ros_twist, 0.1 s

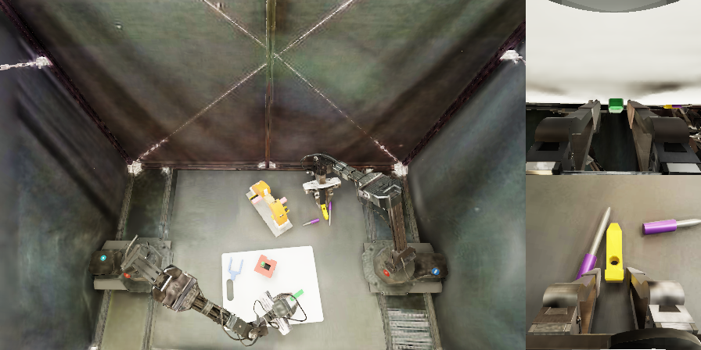R 254 -236 11, -60 -13 -79, -20 98 -1, 26. L -119 -96 19, 51 -73 -45, 82 57 0, 29. Camera -210 14 1247, 44 1 -90, 1 -100 0

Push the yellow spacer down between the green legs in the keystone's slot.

right_twist: {linear: {x: 0.000, y: 0.000, z: 0.000}, angular: {x: 0.00, y: 0.00, z: 0.00}}
right_gripper: {position: 0.023}
left_twist: {linear: {x: -0.002, y: -0.003, z: 0.008}, angular: {x: 0.00, y: -0.03, z: -0.02}}
left_gripper: {position: 0.025}
